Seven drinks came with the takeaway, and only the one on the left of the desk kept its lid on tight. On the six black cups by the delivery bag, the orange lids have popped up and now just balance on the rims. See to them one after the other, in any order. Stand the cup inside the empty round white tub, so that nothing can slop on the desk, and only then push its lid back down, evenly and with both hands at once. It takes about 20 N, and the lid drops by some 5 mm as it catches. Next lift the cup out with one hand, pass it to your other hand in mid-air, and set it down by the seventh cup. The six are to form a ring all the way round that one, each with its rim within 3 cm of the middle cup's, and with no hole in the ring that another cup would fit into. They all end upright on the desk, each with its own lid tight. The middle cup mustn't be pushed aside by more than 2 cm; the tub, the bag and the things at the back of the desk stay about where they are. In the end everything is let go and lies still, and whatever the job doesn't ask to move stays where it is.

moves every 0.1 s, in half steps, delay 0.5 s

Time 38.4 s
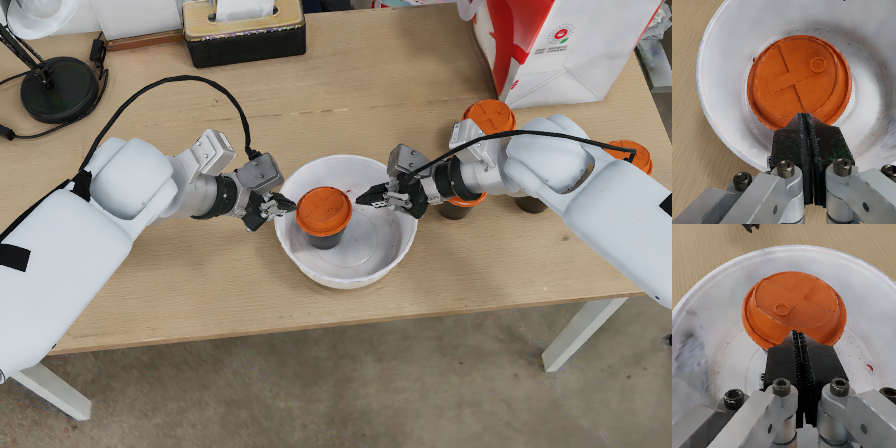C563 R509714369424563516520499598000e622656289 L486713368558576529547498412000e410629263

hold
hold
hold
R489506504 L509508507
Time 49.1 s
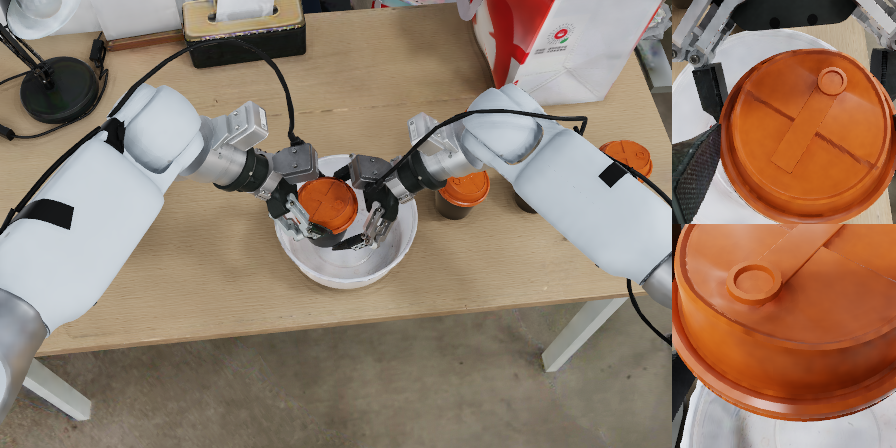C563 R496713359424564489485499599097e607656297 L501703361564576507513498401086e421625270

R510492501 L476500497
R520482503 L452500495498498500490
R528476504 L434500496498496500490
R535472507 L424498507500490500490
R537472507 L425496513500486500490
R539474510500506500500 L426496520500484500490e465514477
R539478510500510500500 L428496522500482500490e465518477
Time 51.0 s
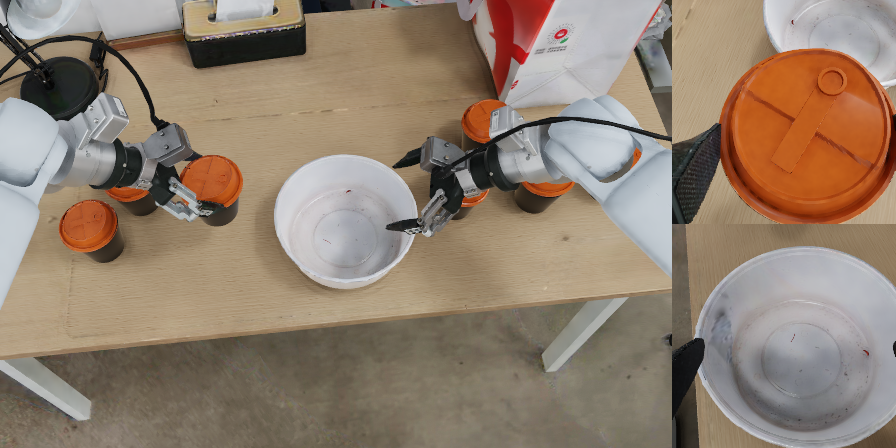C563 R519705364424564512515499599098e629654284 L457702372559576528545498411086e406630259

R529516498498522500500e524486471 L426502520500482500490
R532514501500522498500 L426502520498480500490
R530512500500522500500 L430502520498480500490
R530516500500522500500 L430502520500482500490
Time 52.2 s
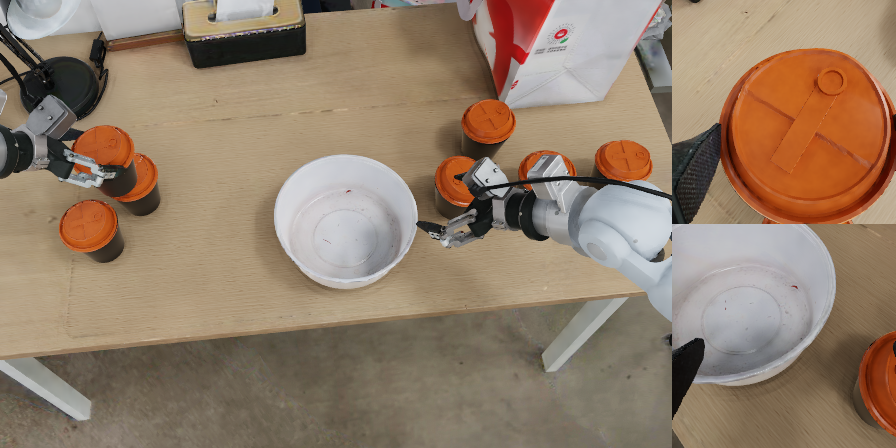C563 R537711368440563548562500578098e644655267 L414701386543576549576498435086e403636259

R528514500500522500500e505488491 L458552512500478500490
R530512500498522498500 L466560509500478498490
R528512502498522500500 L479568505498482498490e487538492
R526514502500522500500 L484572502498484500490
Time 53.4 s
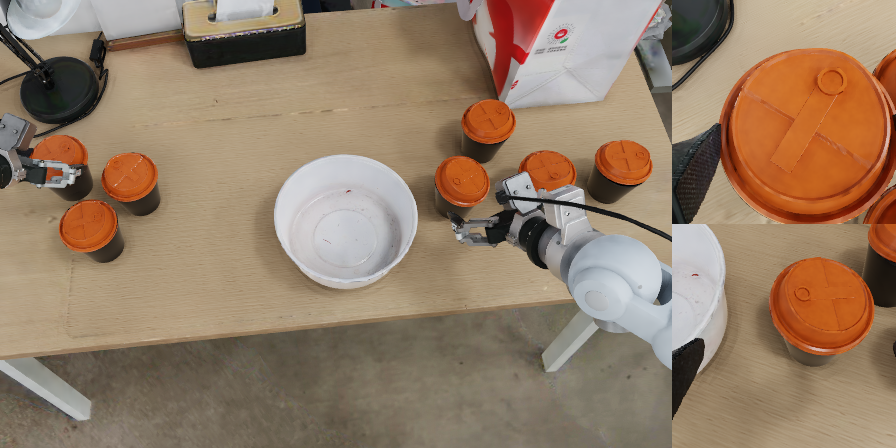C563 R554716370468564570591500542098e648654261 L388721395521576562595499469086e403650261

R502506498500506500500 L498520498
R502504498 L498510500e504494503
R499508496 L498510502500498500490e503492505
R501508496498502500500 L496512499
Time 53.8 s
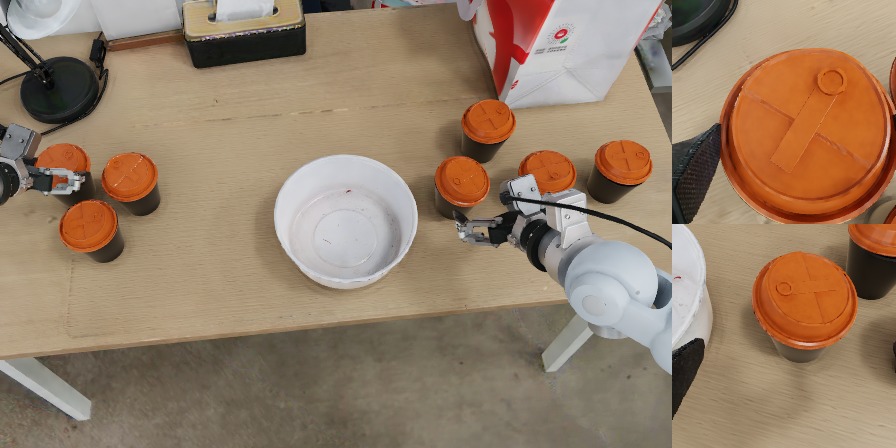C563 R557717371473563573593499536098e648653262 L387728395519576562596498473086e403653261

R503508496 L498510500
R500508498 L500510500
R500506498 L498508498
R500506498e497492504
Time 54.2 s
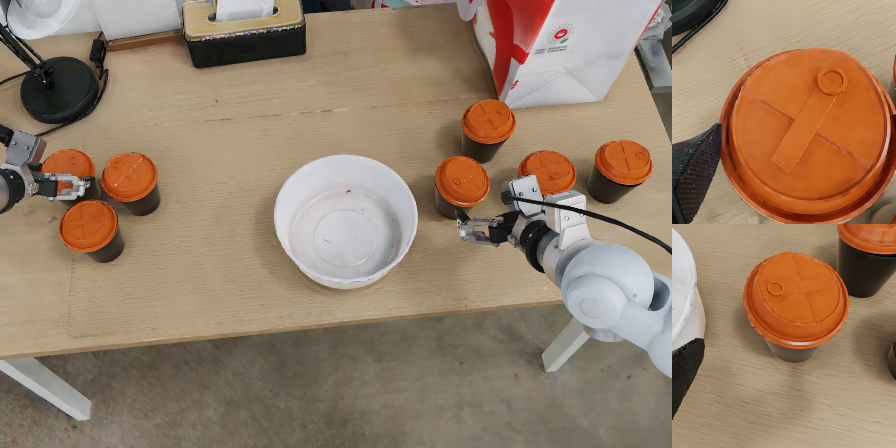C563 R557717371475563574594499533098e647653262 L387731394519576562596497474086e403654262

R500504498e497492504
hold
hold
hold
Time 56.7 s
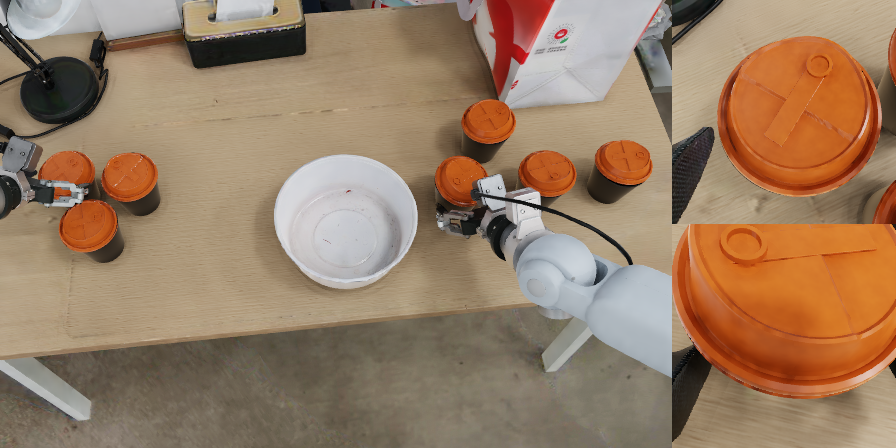C563 R553742386476564573595499532086e636660277 L386729390519576562596498474097e400649258

R503502496500500500494 L492448487
R503502496500500500494 L492446485
R502496498500500500494 L494446485
R504490499500502500494 L494448485e495462479
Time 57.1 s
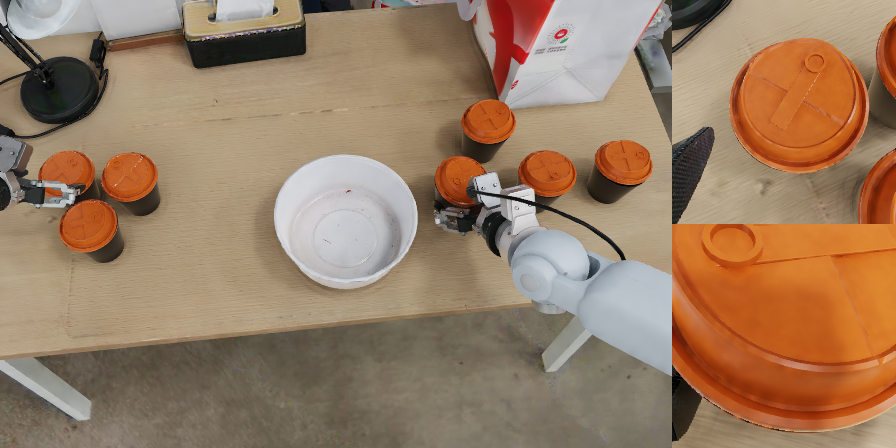C563 R552743388476564573595499532082e635661278 L385725388519576562596497474097e398646254

R504472501500502500494 L494452487e498462484
R502454502500500500494 L494456489
R501452506502500500494 L497468493
R501464504502500500494 L498480498
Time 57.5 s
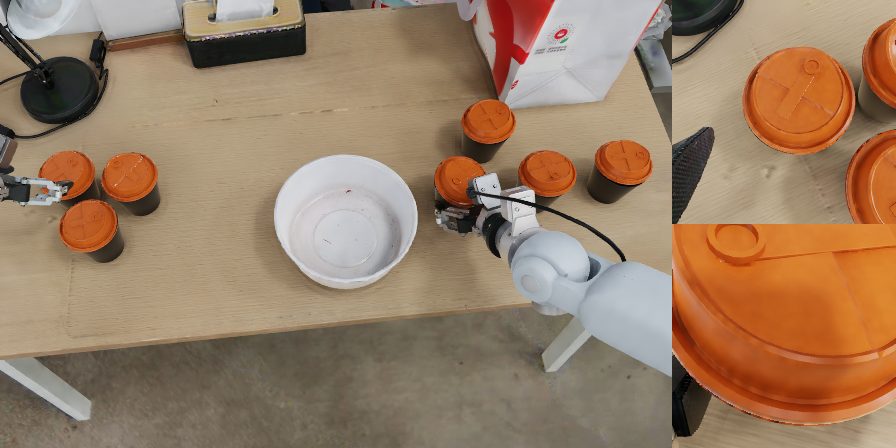C563 R552743387476564573595499532075e635661278 L384716384519576562596498474097e395641250

R502476502502500500494 L498488498
R504478503502500502495e507504493 L498488498e506478501
R504480503500500502507e507506493 L498488498e508474501
R502490500 L498490500
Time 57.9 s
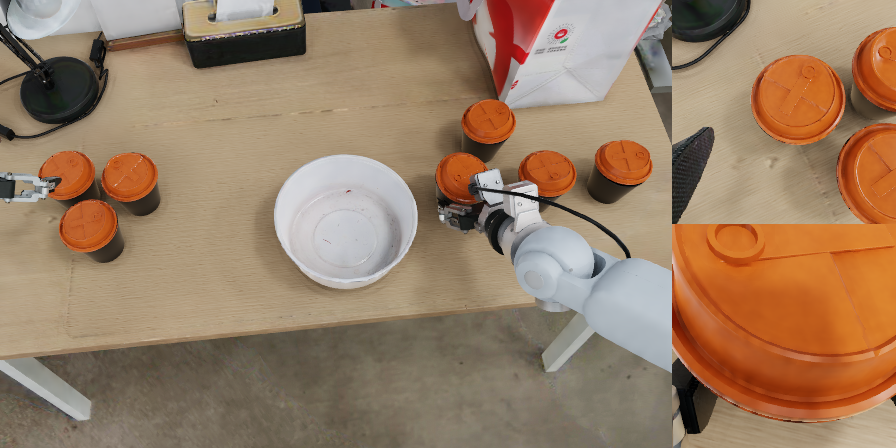C563 R552738387476564573595499532070e636660277 L383708381519576562596498474097e394635246

R500492500 L502490500
R502488498 L502490500
R504488501 L500490502
R504490503 L500492502e508484503
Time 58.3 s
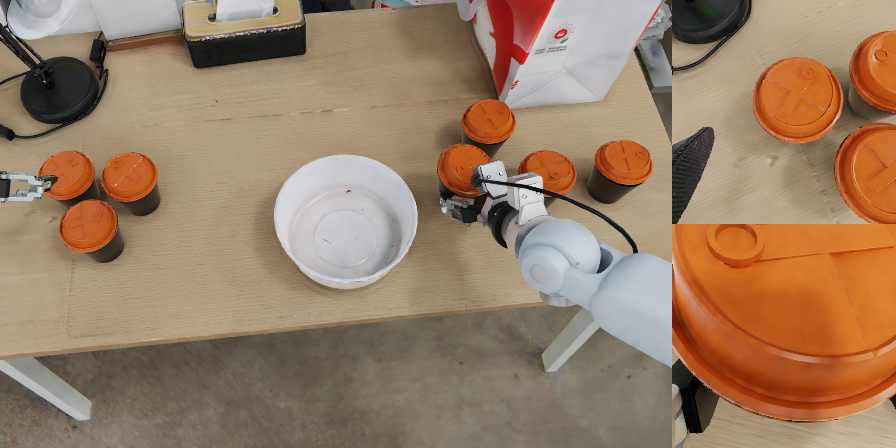C563 R552733387476564573595499532069e637659276 L383706381519576562597497474097e395633245

R502496502 L498494502e508484503
R502496502 L498494502
R502496502 L500494502
R502496502 L502494502
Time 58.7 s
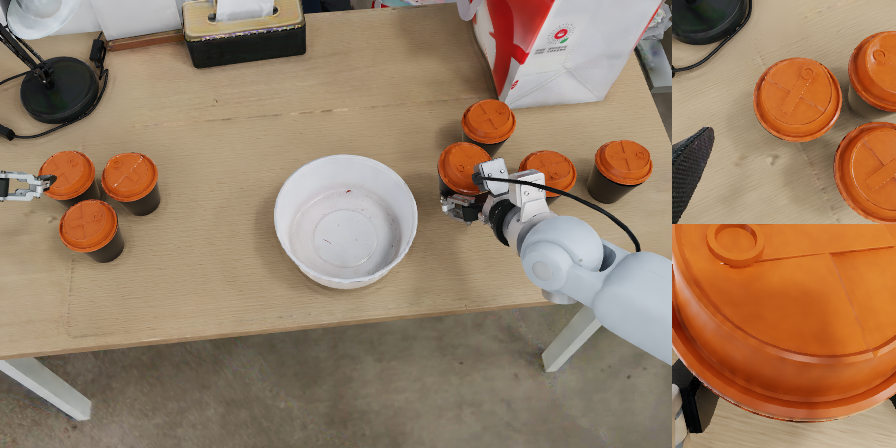C563 R552732387476564573595500532069e637659276 L383705380519576562596498474097e395631246

L500494502
hold
hold
hold
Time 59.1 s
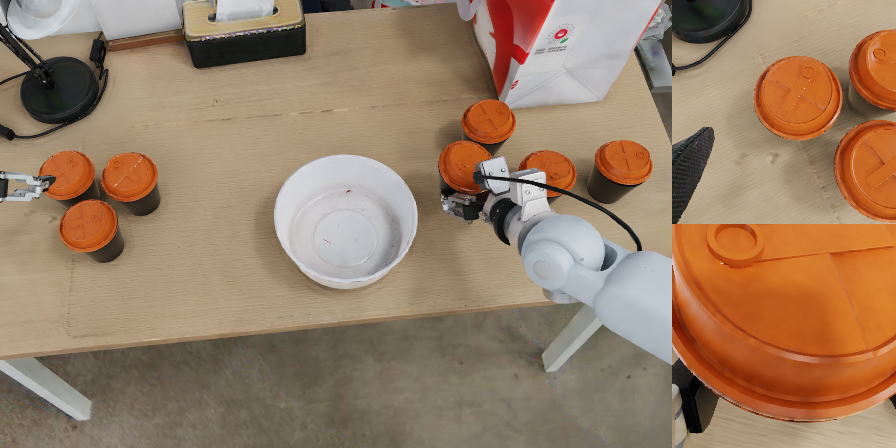C563 R552731387476564573595500532069e637659276 L383705380519576562596498474097e396630246

hold
R494494499500498500490 L508502499500502500460
R488486496500494500490 L517502496500504500460
R469466491502482500490 L533504493500508500460
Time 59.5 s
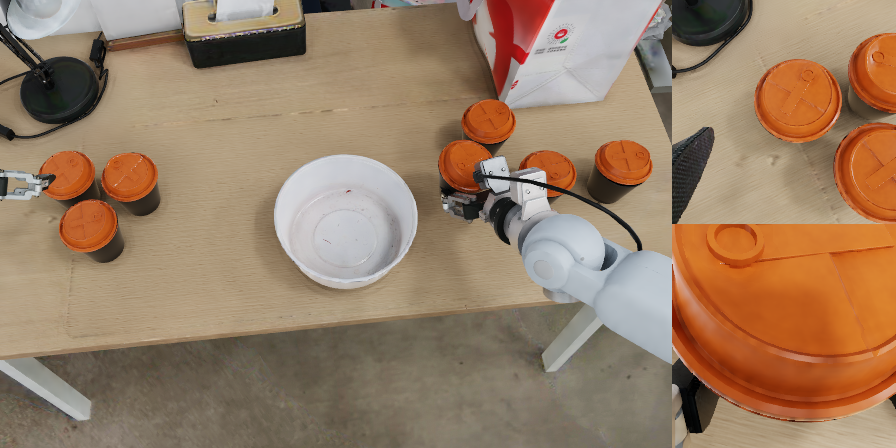C563 R552731387476564573595500532069e637659276 L383705380519576562596498474097e396630246

R455450489502476500490 L544504488500512500460
R451442489502474500490 L544504488500512500460e505482497
R449440489502474500490 L540504490500510500460e506480499
R455446491500478500490 L534504491498508502471
R449452491502476500490 L542502490498510500487
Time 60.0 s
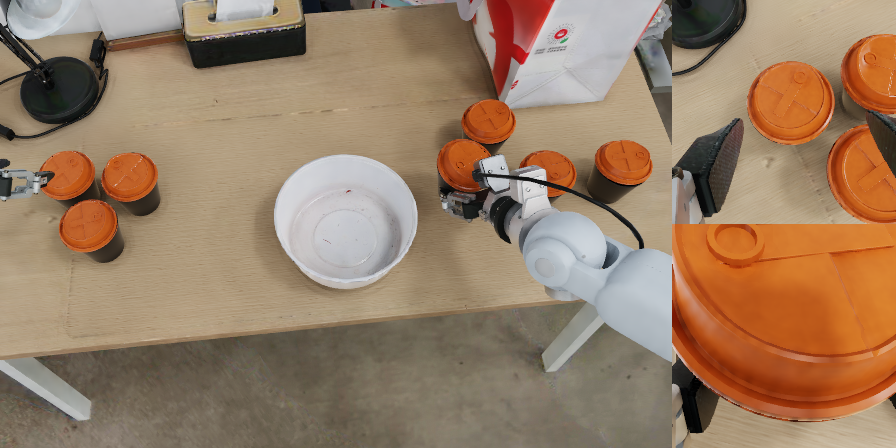C563 R550728386471564571593499538069e637657275 L387705380521576562596498471056e396629245

R441456489502472500490 L548502489500514500500
R436472485500470500490e479466521 L554504488500516500500
R431482486502472500490e472466524 L552506487498514500500
R434500484502472498490 L552506487498512500500
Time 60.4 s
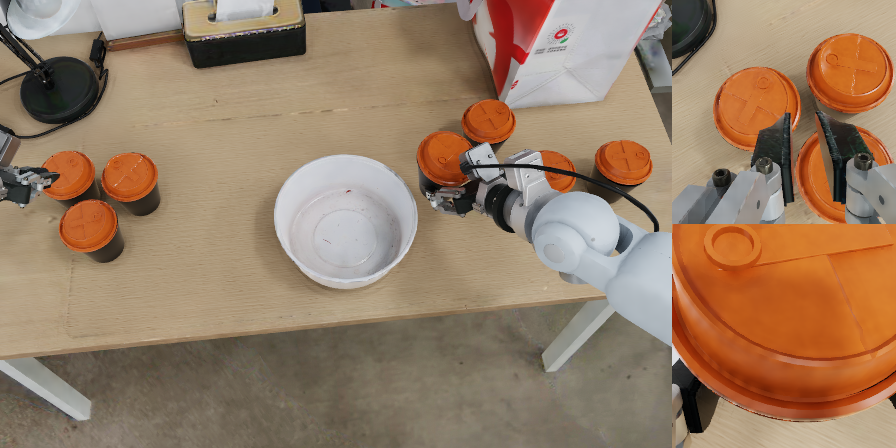C563 R541719384460564566585500552069e637654275 L394705378524576561594498465006e396626244

R432510482500472498490 L554504488500514500500
R436526483498474498490 L554504488500514500500
R436532483500474500490 L552504487500514500500
R442548483498474500490 L554502488500514500500
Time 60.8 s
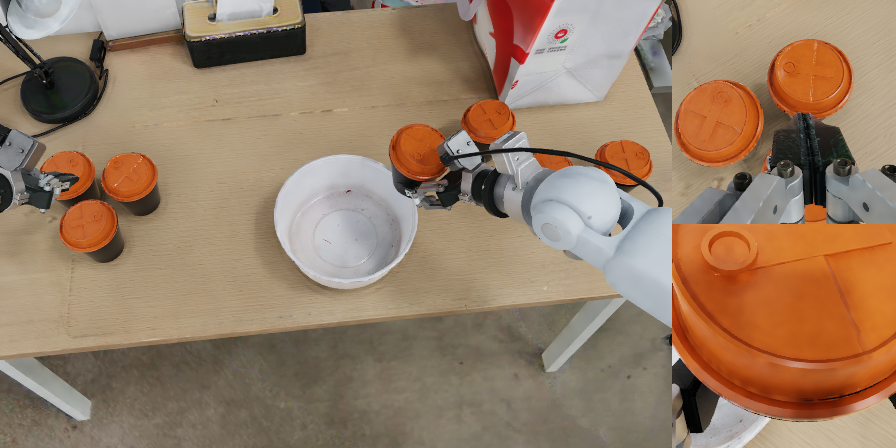C563 R528711380446563556571499570069e634649279 L405706376530576557589498455000e397625244

R446558482498472498490e455502534 L554502488500514500500
R454564485498474498490e453506534 L556500488500516500500
R459566488498474498490 L556502488500516500500e511488508
R459568488498476500490 L556502490500514500500
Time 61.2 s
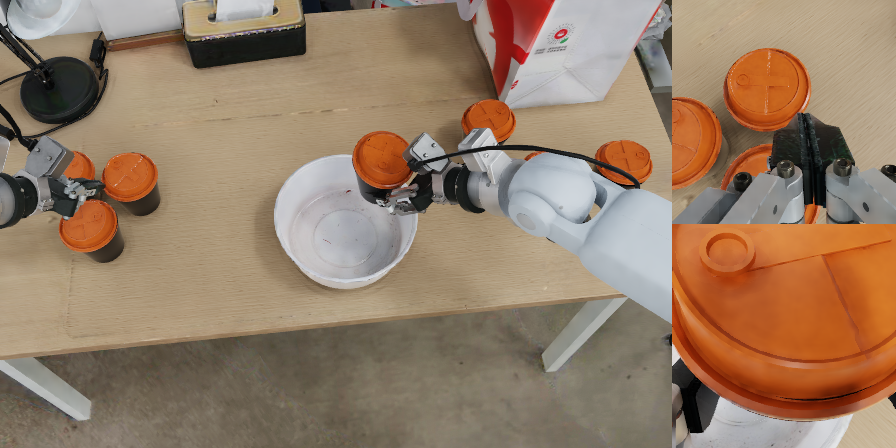C563 R514713377436563544556498583069e627647285 L415707374536576554585498447000e397624244

R460570486498476498490 L555504486498514500500
R464568487498476498490 L555504486498514500500
R465562489498478500490 L552502487500514500500
R481558493498488498490 L556500488500514500500
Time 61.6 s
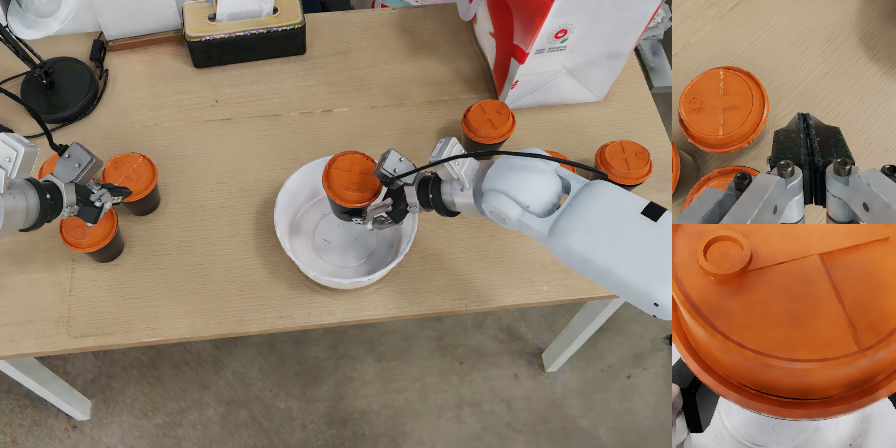C563 R505722375429563532540499591069e619649290 L425707372540576551580498440000e398623244

R493554495e485536506 L554500488500514500500
R499538496e496530501 L556500488500516500500
R497526493 L554500488500514500500
R497512495500500502520 L554502488500514500500e503508508
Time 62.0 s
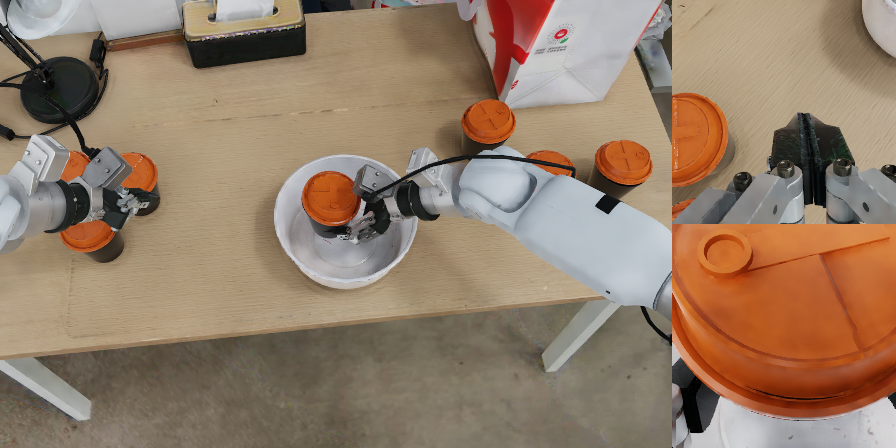C563 R497733372425563519524499597068e610653296 L435708369545576547574498432000e400621246

R497506495500498502520 L555504486498514500500e501510510
R499504496500498500515 L557504486498514498500
R501504496500500500505 L555506486498514500500
R503500494 L555506486500514500500
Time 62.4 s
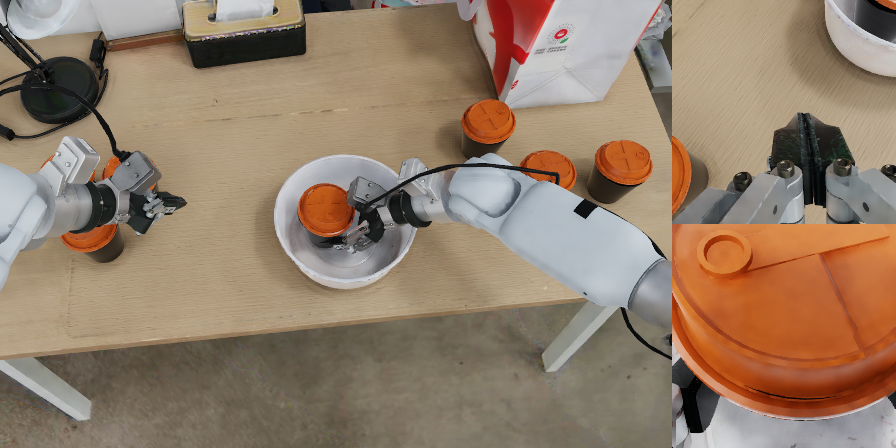C563 R496741372425564517521499598068e607658297 L446708367549576542567498426000e401620247

R507496493 L557506486500516500500
R523482493 L554508488498514500500
R538468491 L556508490498512500500
R550458491 L555510496500510500500e509514522
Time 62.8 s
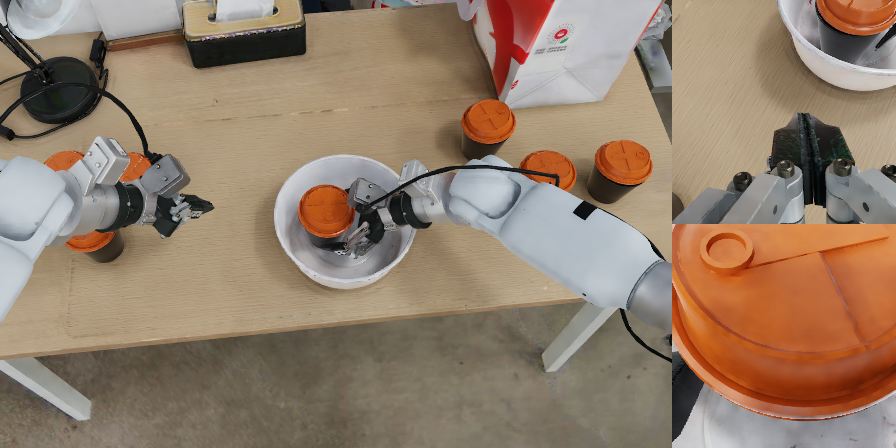C563 R496742372424563517520498598087e607659297 L458708365554576537559498419000e403620250

R552456489 L557512500500510500500e511518524
R546446491 L551516508498506500500
R536442491 L545518513
R521456495 L531514511
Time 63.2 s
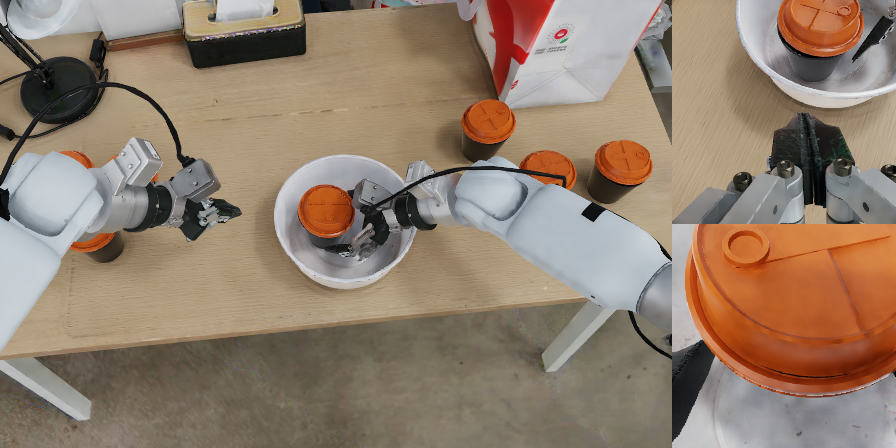C563 R499740371424563517520499598087e610658296 L467708363556576532552498414000e405620253

R507462497500500498460e511496492 L523512509
R498464498498500498460e507498495 L519510511
R492462499500498502460 L519510509
R496474499500498502460 L517510507
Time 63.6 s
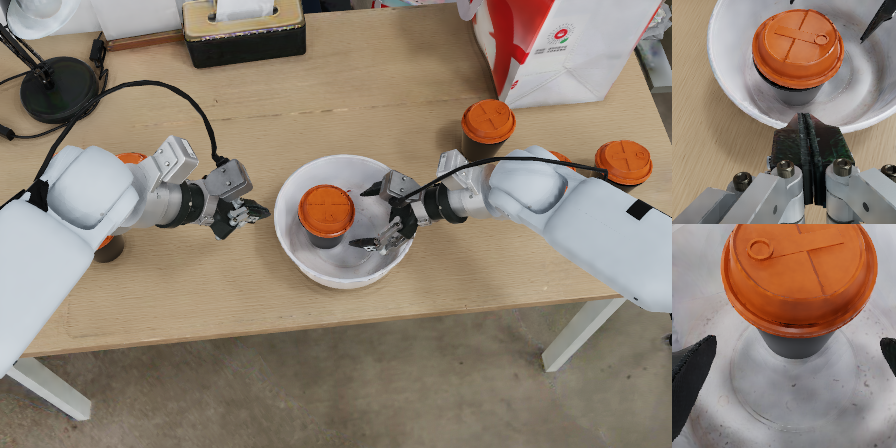C563 R508730369424563517521499598087e618653292 L478710364558576529547498412000e408622257

R498478500500500500460 L514508504
R500480500500500500467 L512506504
R498482500502500500484 L510506503
R498484500 L510506503
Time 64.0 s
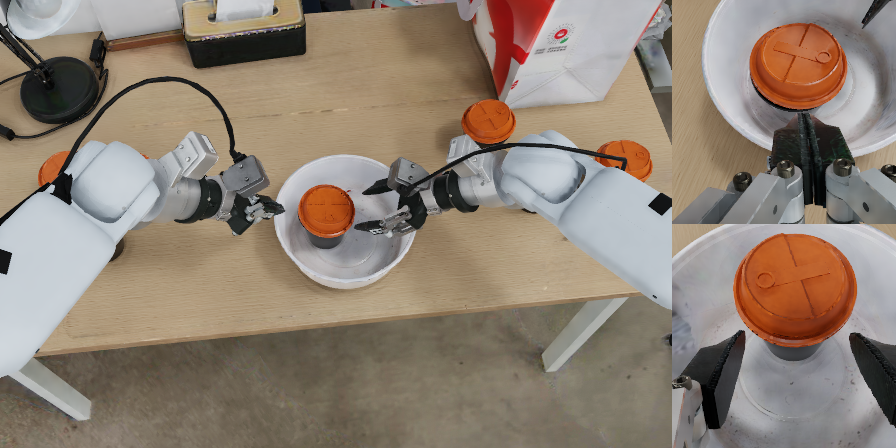C563 R510722369425564516521499598052e621650290 L482711366558576529547498412000e411623261

R498484498 L510508503
R498484500 L511508506e501514506
R498490500 L508506503e497512504
R498496498 L504504501
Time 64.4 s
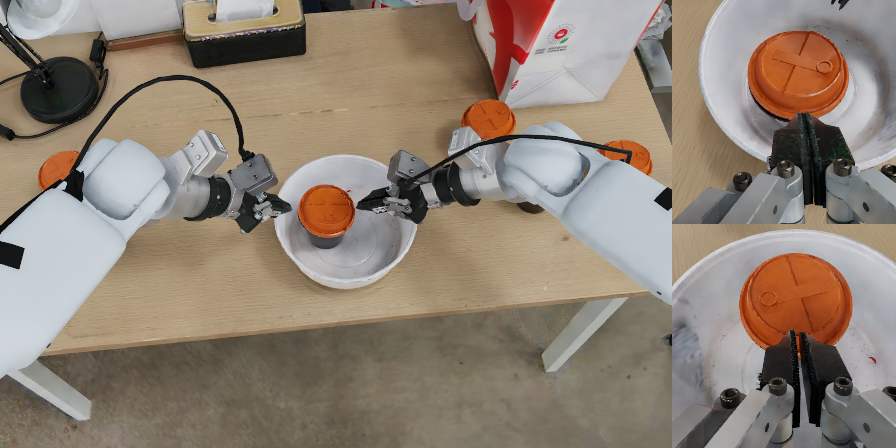C563 R509718369425564516520499598001e621649290 L485712367558576529547498412000e412623262

hold
hold
hold
hold
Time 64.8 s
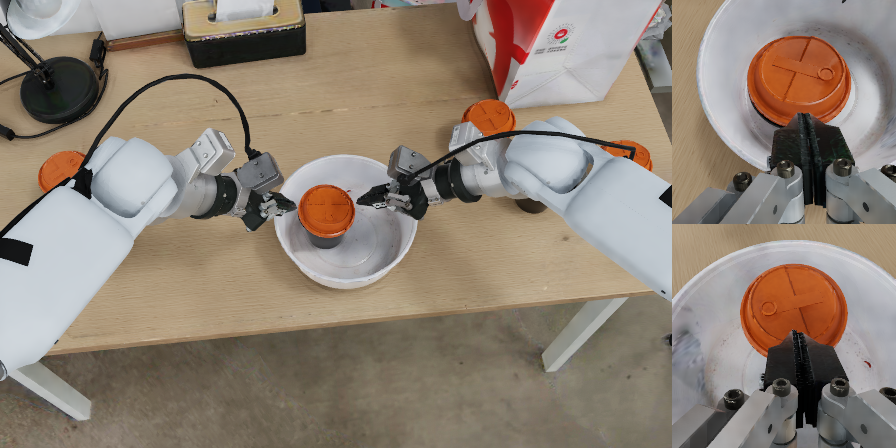C563 R509715369425564517521499598000e621648289 L487713368558576529547498412000e413624263

hold
R489504506 L509506507
R480510511 L518514515
R467520515 L529524522
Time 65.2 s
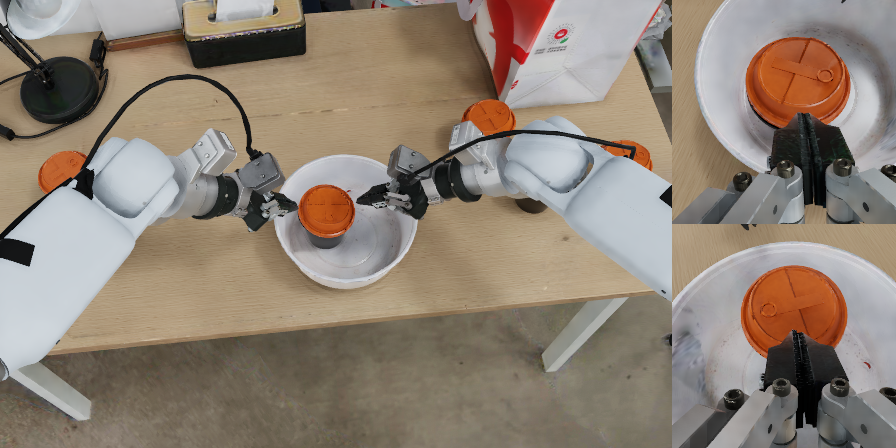C563 R509715369425564517521499598000e621648289 L487713368558576529547498412000e413625264

R461526521 L536530528
R474534514 L526536516
R487538504 L514538504
R498536500 L504532501
R500530498 L502524498
R502524498 L501518496e494516501
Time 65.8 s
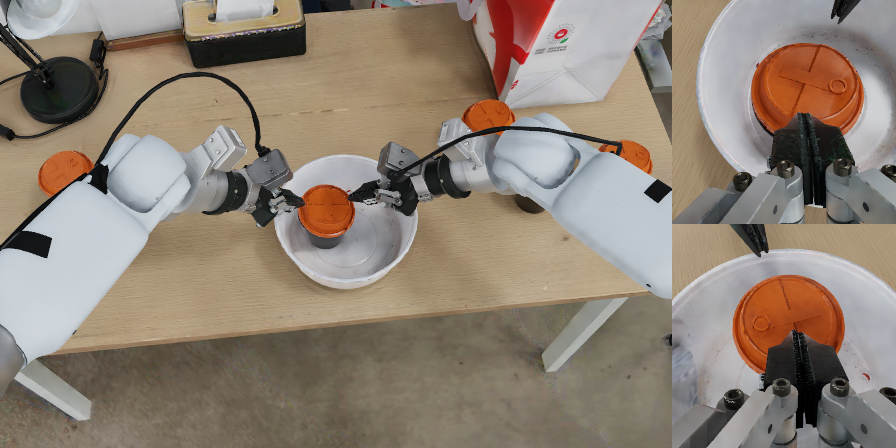C563 R505716372425563517520499598000e618649292 L490717372558576529547498412000e415627267

R502522498 L501516494e492516499
R503522496 L501516492
R505526495 L502520488
R505526493 L502522486
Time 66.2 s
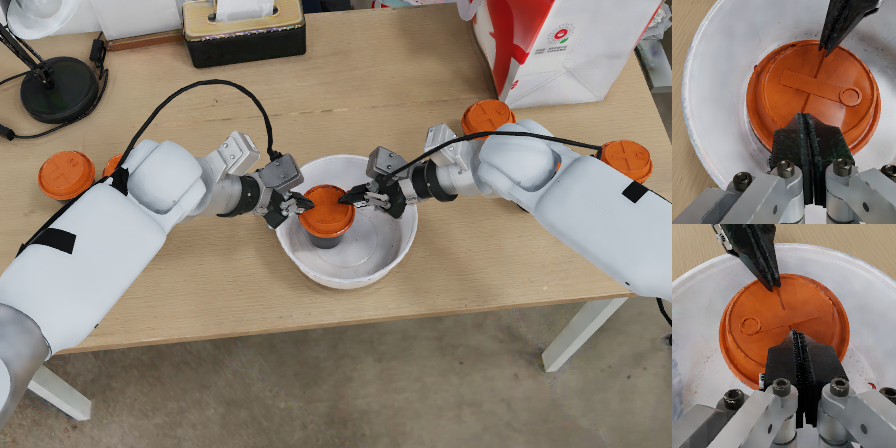C563 R502721373424563517520499598000e614651294 L493723373558576529547498412000e418631270

R505528493 L502522484
R505526493 L502522486
R505520493 L500520486
R503516494 L500518488
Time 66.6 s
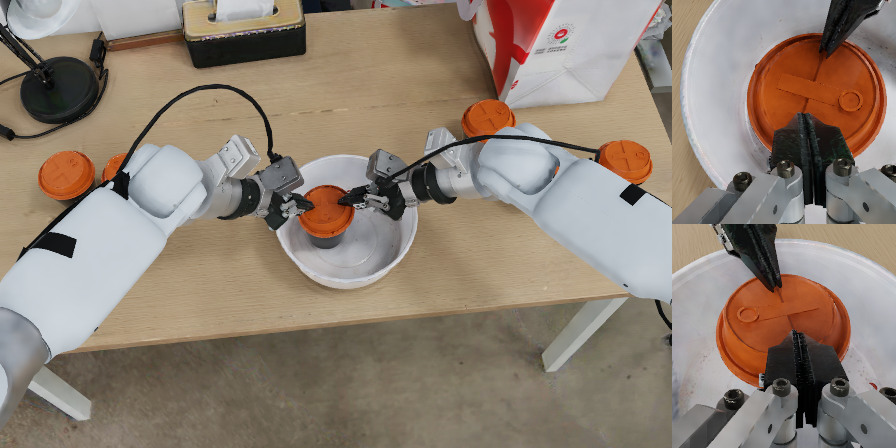C563 R502723373424562517520498598000e614652294 L493724374558575530547499412000e417633270

R503516494 L500518488
R500504498 L499506494
R500492502 L498494500
R506474499498500498540e507498497 L493478495498502502540
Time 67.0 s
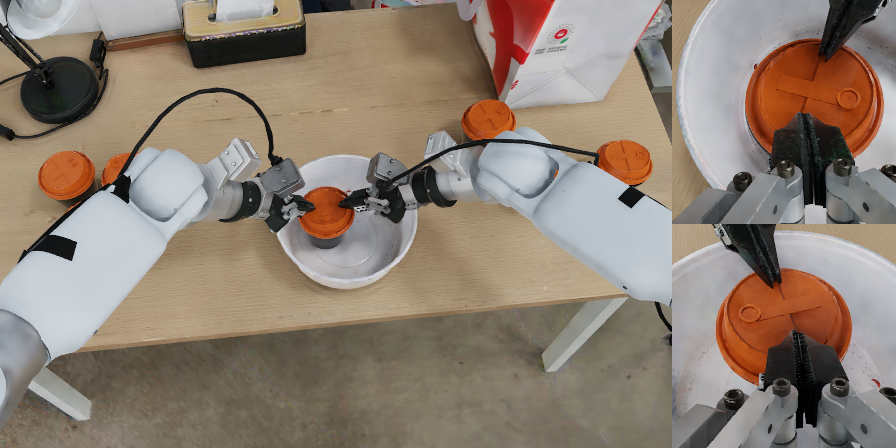C563 R502724373424563517521498598000e614653294 L493724374558575531547499412000e417633270

R512456498500500500540e516494490 L487462490500502500540
R525436492502500502540 L471442480500500500540
R541432484502500502540 L456434467500500500540
R534442489502500502540 L463444474502500500540e464478458
R523460493502500500540 L474462482502500500540e474488470
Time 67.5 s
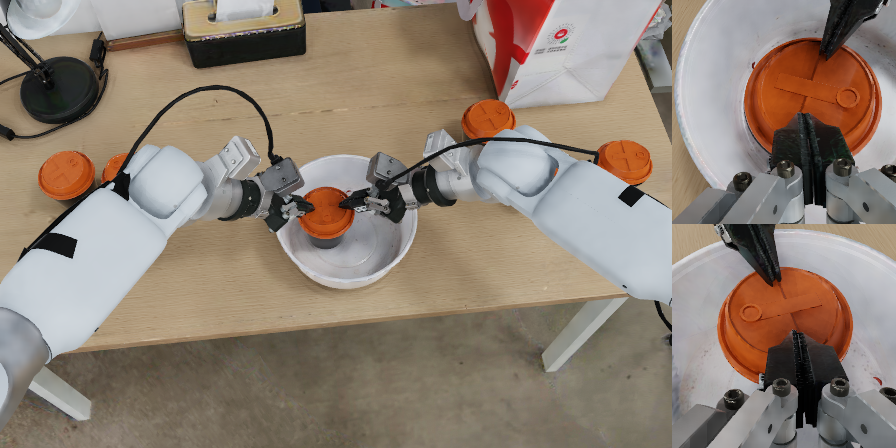C563 R503724372425565516520499598009e616652293 L492724373558576529547498412008e416632269

R508478497502500500530 L494480489500502498530
R502488500502500500517 L499490496500500500517
R500494502500500500507 L502498498500500500507
R500494502 L502496498
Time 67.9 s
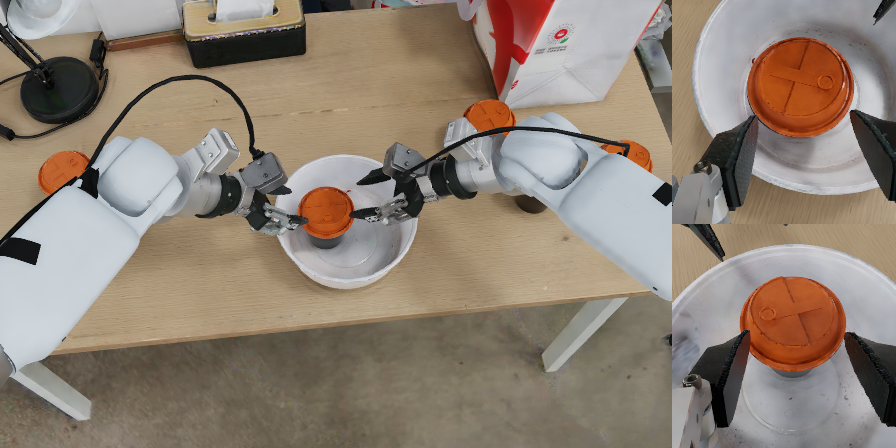C563 R509714370425564516520499598060e620649290 L486714369558576529547498412059e412628264

R500494502
R498496502
hold
hold
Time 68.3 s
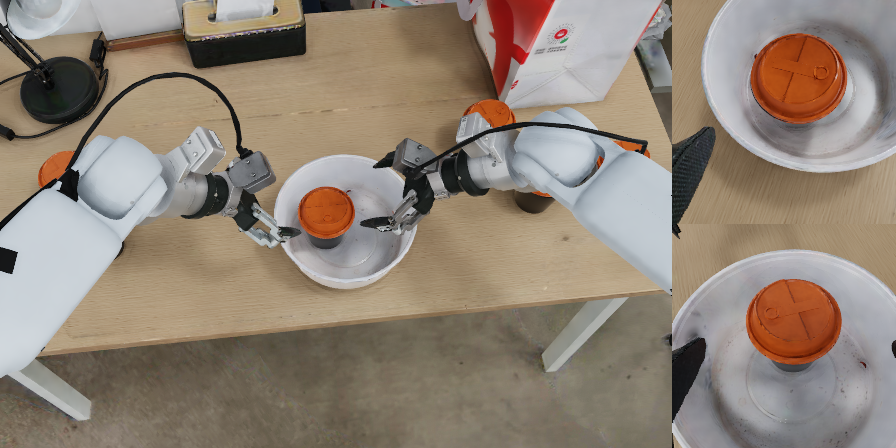C563 R511711369425564516520499598097e623648288 L484711367558576529547498412096e409627261

hold
hold
hold
hold
R498512502500500500495
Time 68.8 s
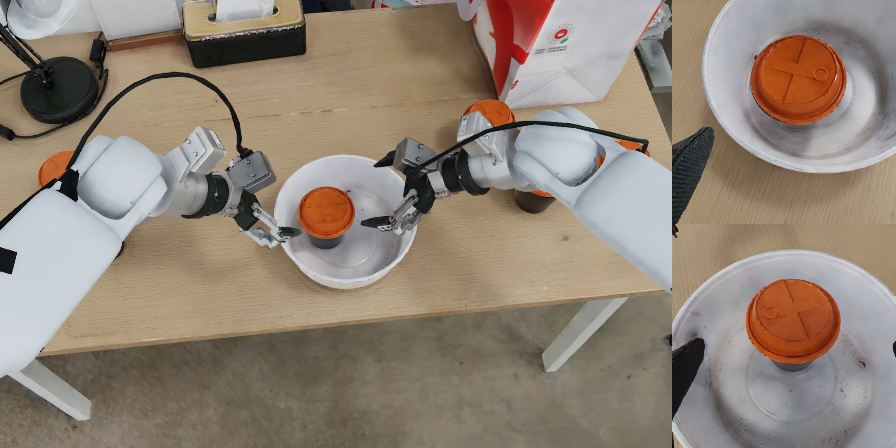C563 R511710369425564516521499598098e622648288 L484710367558576529547498412097e409626261

R496524501500500500495
R492552501500500500494
R488572500498500500494
R488582498496500499494
R488580500498500498495
R486580500
R482578499
R474570500e472546514
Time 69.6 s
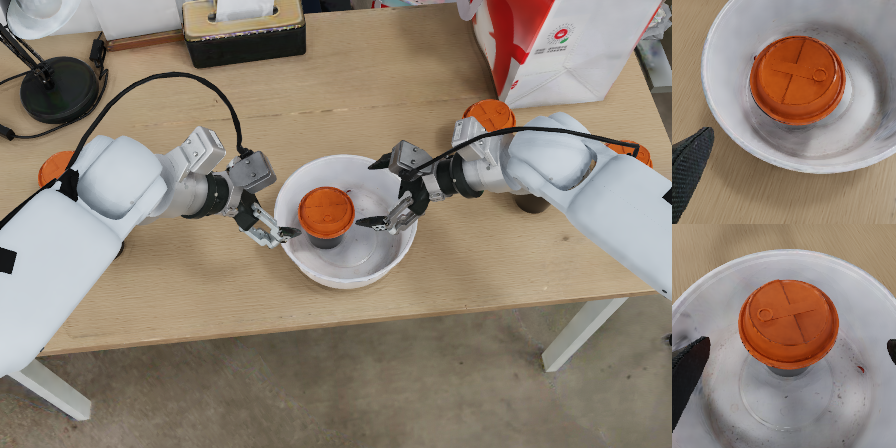C563 R509715370424563517520498598092e621650289 L484710367558576529547498412097e409626261

R467562503e465546515 Le508490501
R461548504 Le508488501
R461542504
R471532504
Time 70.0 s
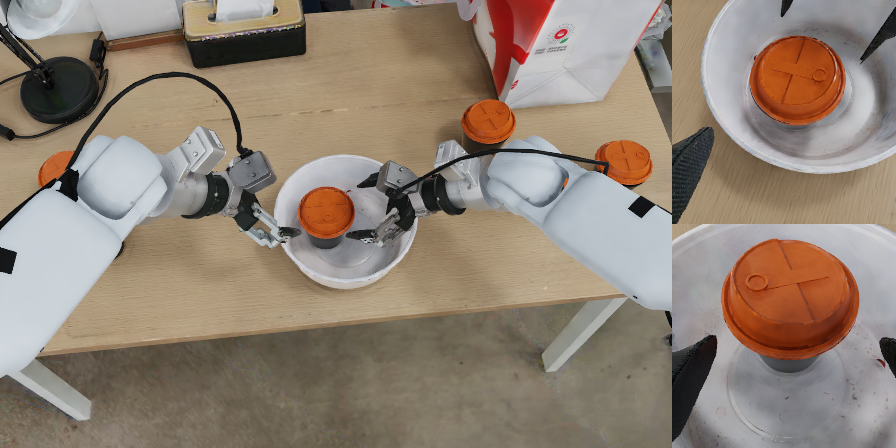C563 R505729371424563517520498598087e617656292 L484710367558576529547498412097e409626261

R478524501
R492514501498500500495
R498508498498498500495
R504504499500500500494
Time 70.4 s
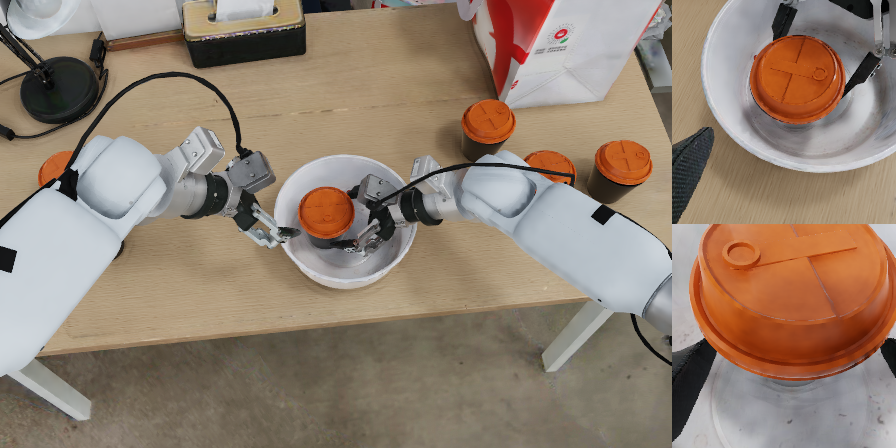C563 R498740372425563517520498598086e610663295 L484710367558576529547498412097e410625261

R504506499500500500494
R505506497498500500494
R507506497498500500494
R505496497500500500494 L500496500500502500500
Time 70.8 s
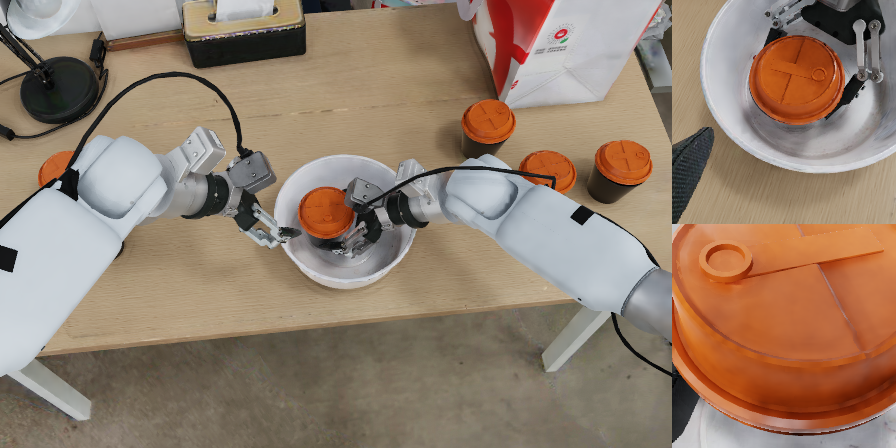C563 R495742373425564516520499598084e607665297 L484710367558576529547498412097e410625261

R504488499500500500494 L500492498500504500500
R504462499500494500494 L499480494500510500500
R502438500500488500494 L499470490500516500500
R504418503500482500494 L497458490502520500500
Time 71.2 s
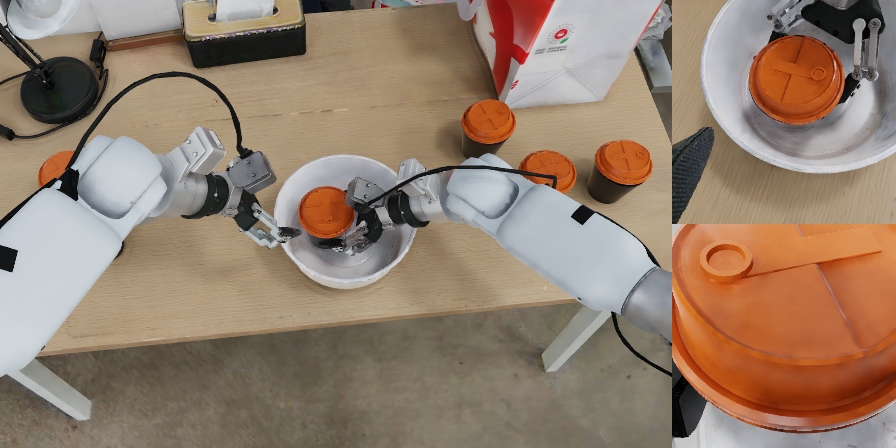C563 R495742373424563516520499598076e607665297 L484710367558576529547498412097e410625261

R502410498502476500494 L498454488502522500500
R502418484502474500495e489474504 L498450488500524500500
R507430469502476498495e498480500 L498450488500524502500
R504446458500478500507 L497456492502520502500
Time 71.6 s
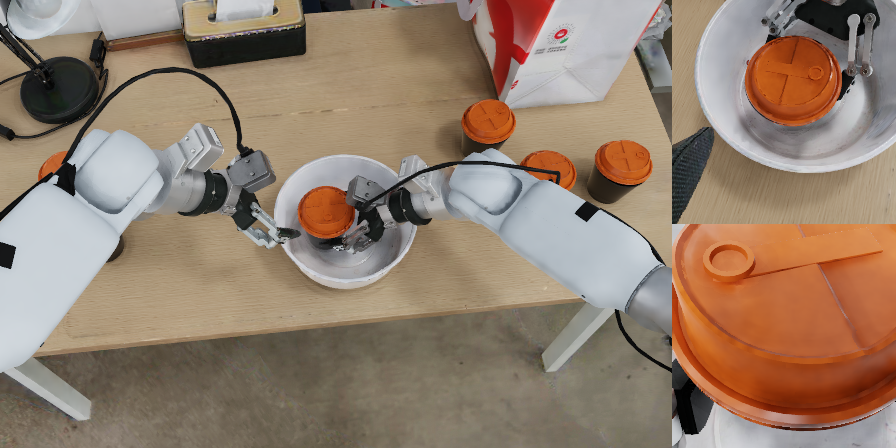C563 R496736371424563512515500599071e607662297 L485707365561576524540497408097e411624262

R505454454500480502500 L499462492502516500500
R504472470500488500500 L501478496500510500500
R504484484 L500488500
R504490488500496500500 L500492498500504500500
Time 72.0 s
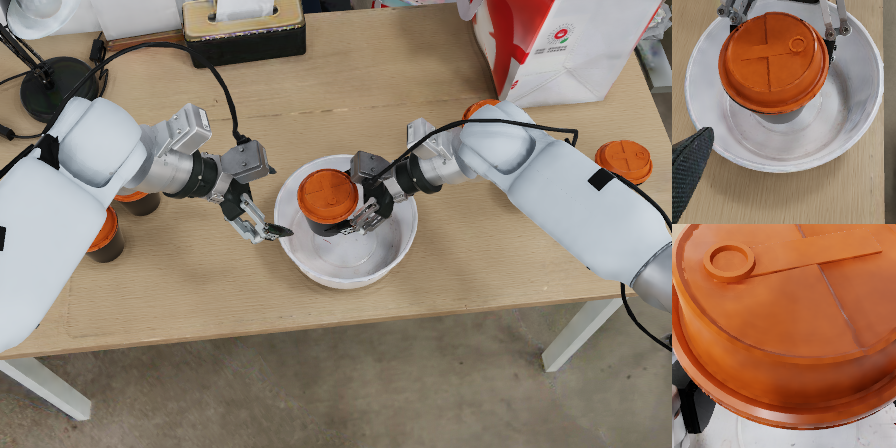C563 R496722368423564499498499600070e605656298 L485698361564576514525497403097e413621262

R505496491 L500494498
R505500497
hold
hold
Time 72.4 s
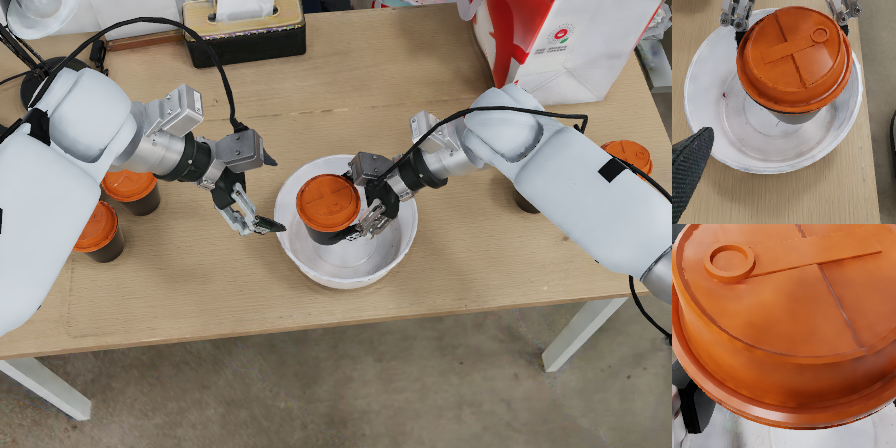C563 R496713361423563490487499599070e606653298 L485692360564576508515498401097e416620264

hold
hold
hold
hold
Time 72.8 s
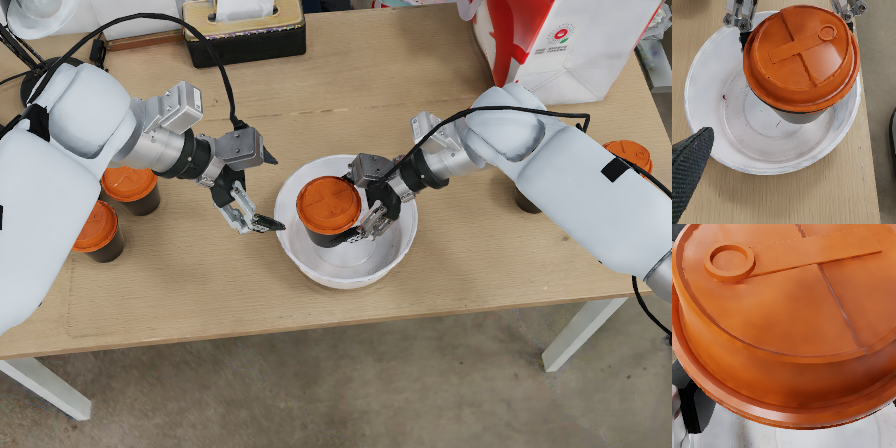C563 R497713360423563489485500599070e607652297 L485691359565576507514498401097e417620264

R500500500500500500490 L508512499
L516522500
L532540501
L544550500
L549546499
L547538499
L542524502
L540514502
L536506503
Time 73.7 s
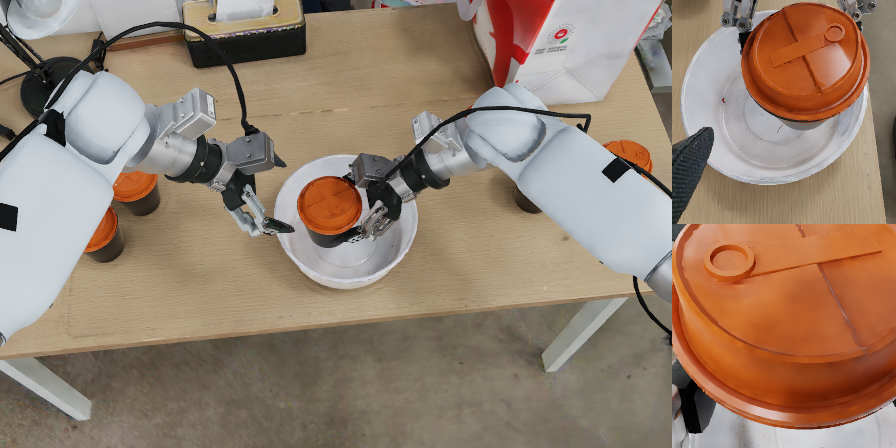C563 R497713360423563489485500599069e607652297 L489696360564576508514499401097e418621266

L532504503e507512509
L516504502500500500460e499512506
L506502501500500500460
L500502498500500500460
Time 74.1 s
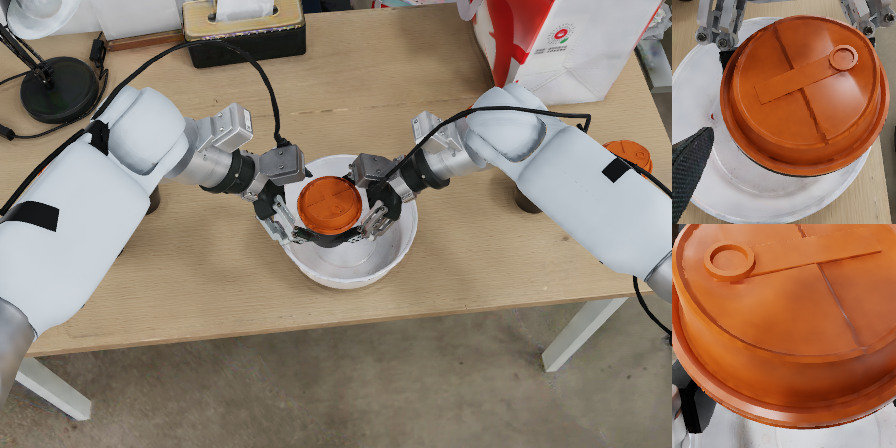C563 R497713360423563489485500599069e607652297 L499703361564576507514498401097e421624269

L500502498500500500460
L500502498500500500460
L500502498500500500460
R500500502500500500530
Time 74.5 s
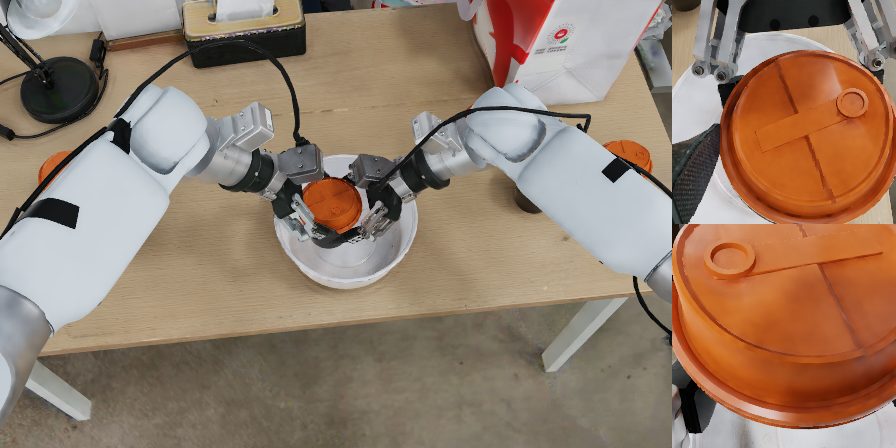C563 R497713359423563489485500599069e607652297 L503703361564576507513498401086e422625271

R500500502500500500530
R500500500500500500522
R498500498500500500507
hold
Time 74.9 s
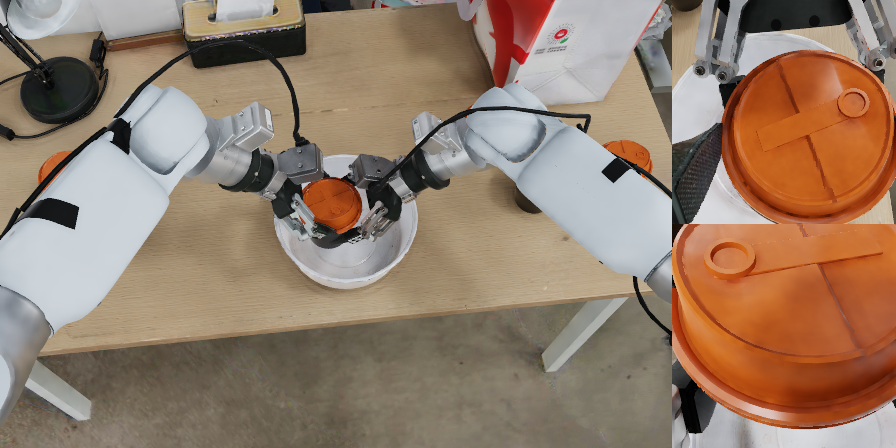C563 R497713359423563489485500599069e607652297 L503703361564576508514498401085e422625271

hold
hold
hold
R508492501 L488500498
